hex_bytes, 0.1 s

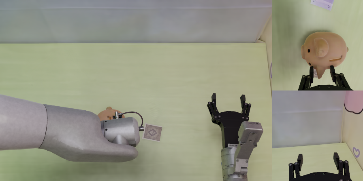R 245 852 243, 4 14 99, 100 1 -4, 70. L -45 917 170, -2 98 19, -13 -19 97, 38. Camera 1027, 0 95 30, 100 0 0

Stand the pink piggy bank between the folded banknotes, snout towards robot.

8008008008008008000098058057FA800800800667
